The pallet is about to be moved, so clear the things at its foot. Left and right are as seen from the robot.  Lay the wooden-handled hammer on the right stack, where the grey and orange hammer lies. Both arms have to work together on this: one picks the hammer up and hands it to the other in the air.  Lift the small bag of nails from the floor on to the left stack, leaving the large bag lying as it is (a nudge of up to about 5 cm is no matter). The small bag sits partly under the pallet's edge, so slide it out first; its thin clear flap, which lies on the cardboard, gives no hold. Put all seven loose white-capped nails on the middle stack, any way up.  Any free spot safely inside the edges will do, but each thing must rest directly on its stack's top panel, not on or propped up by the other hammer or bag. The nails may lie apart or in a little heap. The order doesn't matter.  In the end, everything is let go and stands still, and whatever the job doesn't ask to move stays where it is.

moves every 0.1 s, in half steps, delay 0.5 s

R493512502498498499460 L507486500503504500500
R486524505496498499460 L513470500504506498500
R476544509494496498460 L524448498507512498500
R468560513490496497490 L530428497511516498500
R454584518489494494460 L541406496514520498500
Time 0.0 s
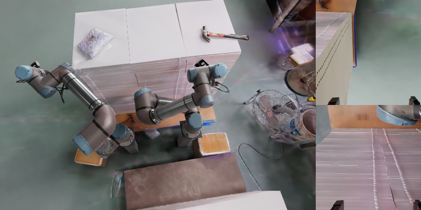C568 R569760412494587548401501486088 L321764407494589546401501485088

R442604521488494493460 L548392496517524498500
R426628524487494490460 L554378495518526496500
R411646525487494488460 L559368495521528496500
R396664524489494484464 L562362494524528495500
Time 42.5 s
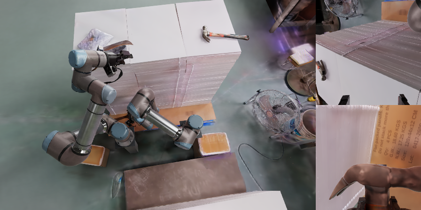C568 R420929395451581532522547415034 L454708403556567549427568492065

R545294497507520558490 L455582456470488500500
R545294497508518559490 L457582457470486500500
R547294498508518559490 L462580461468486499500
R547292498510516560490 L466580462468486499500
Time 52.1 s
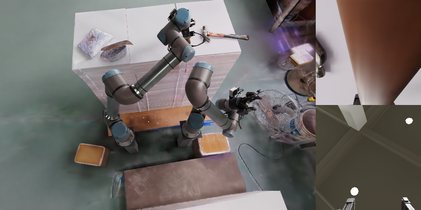C568 R626708334528411463555483582063 L539720477515579560404526490033

R619546307506540572500 L535602577512512527490
R609542319504536568500 L521600551509510522490
R596538340501530561500 L511590531505506516490
R586534357501526556500 L505580516503504510490
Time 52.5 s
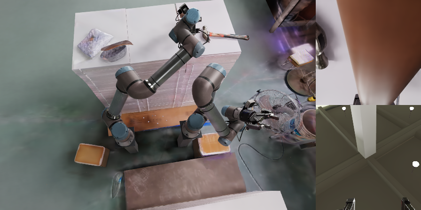C568 R644714310544425450574499567063 L551728498511572568401515501033

R560524397500518540500 L501558508501502506490
R539516432501512526500 L499536504
R522510461501508516500 L496514502
R512504481500504507500 L496504502
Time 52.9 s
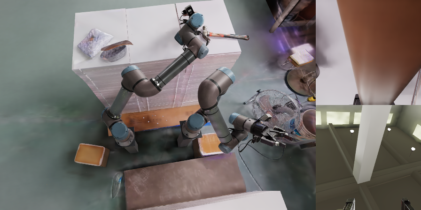C568 R659719286554441440582521553063 L556739509507569572400503507033

R506502489
R502500494
hold
hold
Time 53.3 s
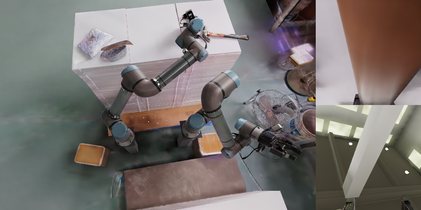C568 R667722273559451435581536547063 L557747510506569573400500508033

hold
hold
hold
hold
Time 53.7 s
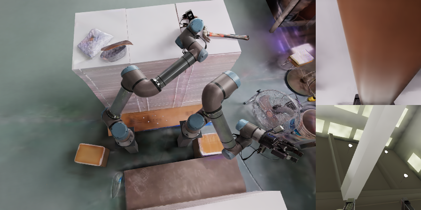C568 R668723271559453435580538545063 L557748510506568573400500509033

L501500498500500500520
L501500498500500500520
L501500498500500500520
L501500498500500500520
L501478488500500500517
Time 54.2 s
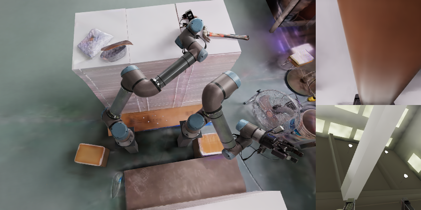C568 R668723271559453434581539545063 L556748511506568573400500508033

L500456480
L496438449497498500500
L490424424497494500500
L483430387494492501500
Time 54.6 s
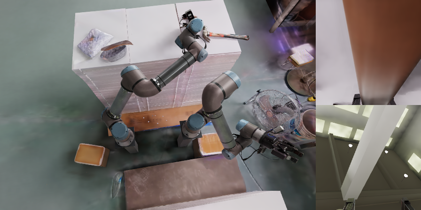C568 R668723271559453434581538545063 L556747511506568573400500508043

L479436359492490501500
L473452334490490500500
L469466319487488500500
L465480311487488500500
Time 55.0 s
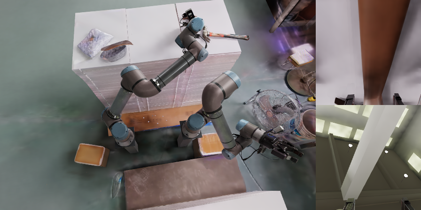C568 R668723271559453435581538545063 L556743508506569572400500508053

L463490307487488500500
L459504306488490503500
L459514306488490503500
L455528308488490503480
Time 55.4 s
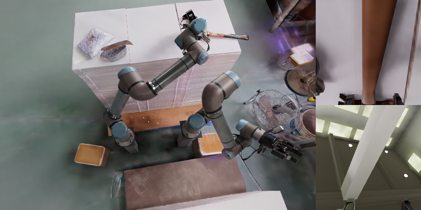C568 R668723271559453435581538545063 L554735492503571570400500504053

L454538309489490502480
L449556316487490500480
L446572323487488500490
L441596340486488502492
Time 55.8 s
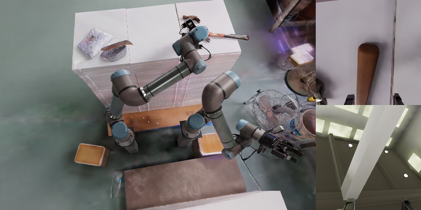C568 R668723271559453435581538545063 L550733469499575567400500499053

L438618353486488502500
L436640376486490502500
L435654393488490503500
L435668413488490503500
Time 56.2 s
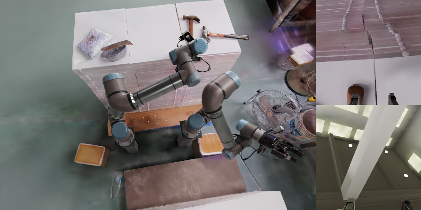C568 R668723271559453435581538545063 L544737446496578563400499495037

L436674426489490502500
L436682439489490502500
L434684448489490502500
L435688456489490502500
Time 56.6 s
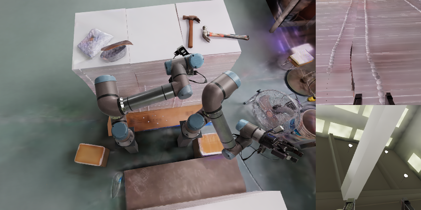C568 R668723271559453435581538545063 L537750428493581558400498490033

L435688461489492502500
L435690466489492502500
L435690471490492500500
L451644478492494501500
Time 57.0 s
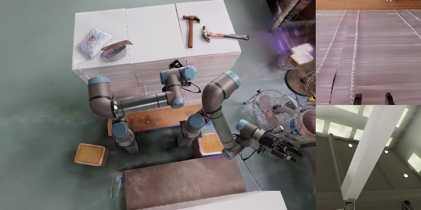C568 R668723271559453435581538545063 L529770419490584554401497486033

L465600486494496501500
L479556492
L490530497
L494514498
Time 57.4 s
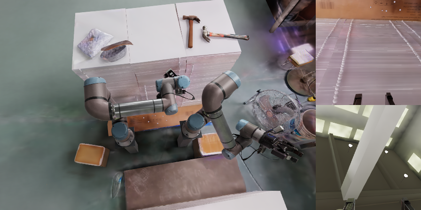C568 R668723271559453435581538545063 L522793414487586549402496483033

L497508500
hold
hold
hold
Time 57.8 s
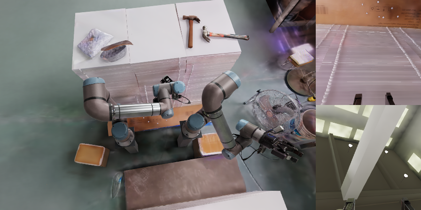C568 R668723271559453435581538545063 L517807412486587547402495481033

hold
hold
L486544495498498499500
L472588491497496500500
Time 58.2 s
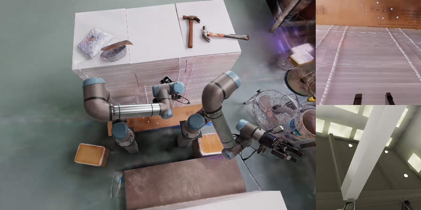C568 R668723271559453435581538545063 L516808412486587546402495481033

L456632485494494501500
L445660483493492500500
L440676483492492501500
L436684482493492500500
L435686483493492500500
L432688484493492500500
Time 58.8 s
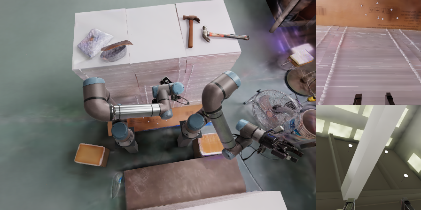C568 R668723271559453435581538545063 L515812411486588546402495480033

L432688484493492500500
L430688483493492500500
L429686484493492500500
L429686484493492500500
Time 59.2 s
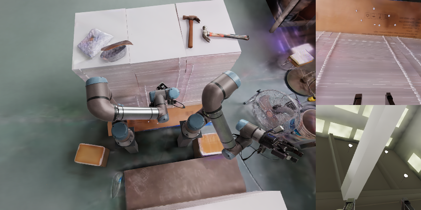C568 R668723271559453435581538545063 L508833409484589543403494477033

L428686483493492500500
L428686483493492500500
L426686484493492500500
L426684484493492500500
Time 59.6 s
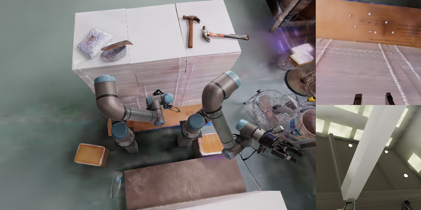C568 R668723271559453435581538545063 L501856408483590539404493474033

L426684484494492498500
L426684484496492499500
L425684486496492499500
L425684486497492498500
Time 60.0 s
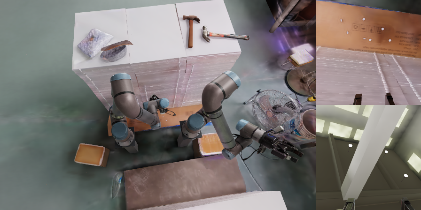C568 R668723271559453435581538545063 L493878406482592536404492472033

L424686488498492499500
L426686489500494497500
L426686492502494497500
L428686493502494497500
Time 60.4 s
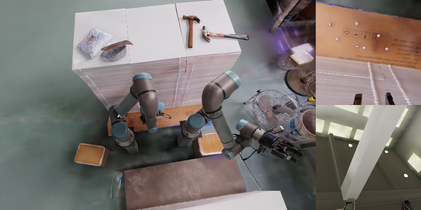C568 R668723271559453435581538545063 L484901404481593533405492469033

L430686497505494496500
L432684501508496496500
L435674506512496497500
L440666510514496498500
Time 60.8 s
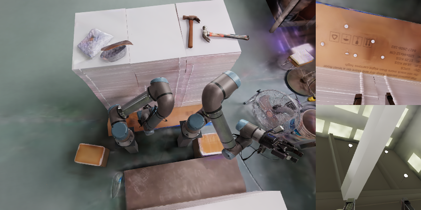C568 R668723271559453435581538545063 L477921403481593532406492466033

L448648513517498498500
L455634516517498498500
L464614518517498498500
L471598518516498499500
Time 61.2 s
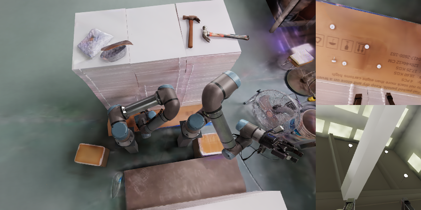C568 R668723271559453435581538545063 L467946402481593533407494464033

L481568516511500498500
L489544512508500499500
L495524506
L499512504
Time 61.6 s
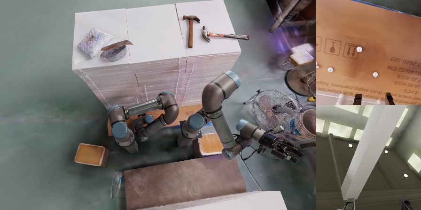C568 R668723271559453435581538545063 L461964404482591538407497462033

L502506501
hold
hold
hold
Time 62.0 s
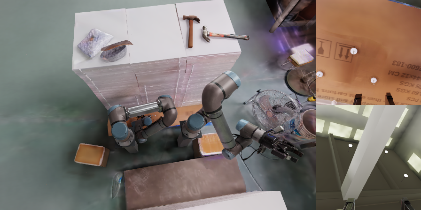C568 R668723271559453435581538545063 L458974406482589543408499462033

hold
hold
hold
L499504502499492502500
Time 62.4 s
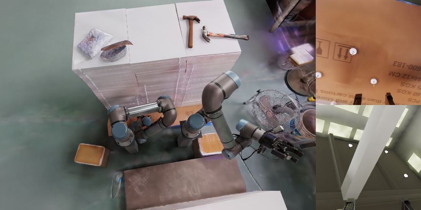C568 R668723271559453435581538545063 L458975406482588544408500462033

L498510503499486502500
L496520509499476502500
L495530514500468500500
L490546520500470500500
L488556526500474500500
L487558528500482500500
L485558526498490499500
L484550521
